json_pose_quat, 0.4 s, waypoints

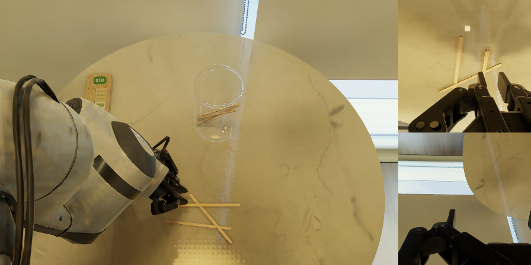R 342 -362 376, 45 1 -89, -1 100 1, 88. L 384 38 48, 0 -48 -88, 100 1 0, 22. Camera -3 -2 958, 51 0 -86, 0 -100 0
{"right": {"position": [0.342, -0.362, 0.376], "rotation": [0.233, -0.004, 0.972, 0.004], "gripper": 0.088}, "left": {"position": [0.384, 0.038, 0.048], "rotation": [0.173, 0.683, 0.688, -0.174], "gripper": 0.022}}

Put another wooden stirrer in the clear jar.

{"left": {"position": [0.381, 0.038, 0.030], "rotation": [0.172, 0.684, 0.688, -0.170]}}
